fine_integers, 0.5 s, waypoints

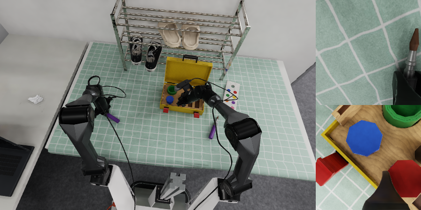R 412 -61 73, 29 29 -91, 66 -75 -3, 41. L 311 366 14, -1 1 -100, 90 -43 -1, 17. Camera -117 40 910, 50 3 -87, 11 -99 3
41168,-6074,7349,-27269,-10252,-5697,4133,31139,36553,1441,-26491,-16665,55,1692

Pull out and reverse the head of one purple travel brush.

40966,-6226,7019,-26665,-10104,-7311,0,31138,36553,1441,-26491,-16665,56,0
